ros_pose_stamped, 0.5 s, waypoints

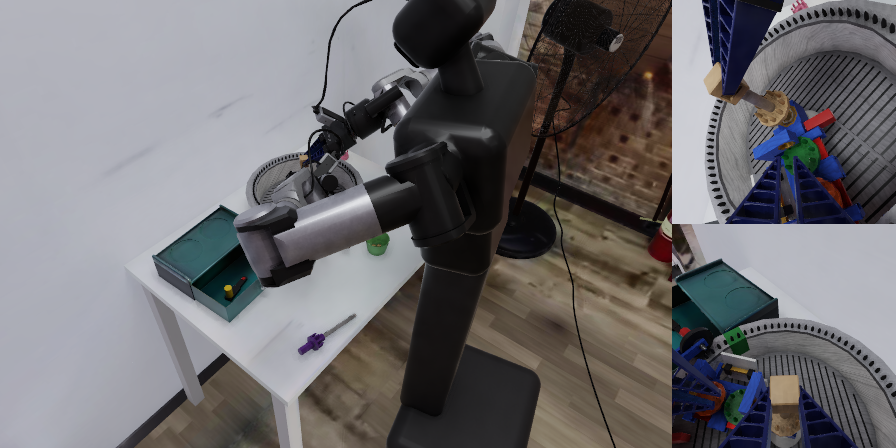R 421 -122 198, 68 54 -50, 63 -78 2, 22. L 384 -52 153, 41 -71 -58, -84 -4 -54, 13. Camera -151 858 1044, 31 -65 -70, -90 -44 1
right_pose: {position: {x: 0.4214, y: -0.1216, z: 0.1980}, orientation: {x: -0.816, y: -0.291, z: -0.474, w: 0.159}}
right_gripper: {position: 0.0219}
left_pose: {position: {x: 0.3844, y: -0.0521, z: 0.1533}, orientation: {x: 0.562, y: -0.688, z: 0.452, w: 0.074}}
left_gripper: {position: 0.0127}

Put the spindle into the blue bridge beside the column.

right_pose: {position: {x: 0.4211, y: -0.1216, z: 0.1819}, orientation: {x: -0.815, y: -0.291, z: -0.474, w: 0.160}}
right_gripper: {position: 0.0000}
left_pose: {position: {x: 0.3843, y: -0.0520, z: 0.1531}, orientation: {x: 0.562, y: -0.689, z: 0.452, w: 0.074}}
left_gripper: {position: 0.0118}
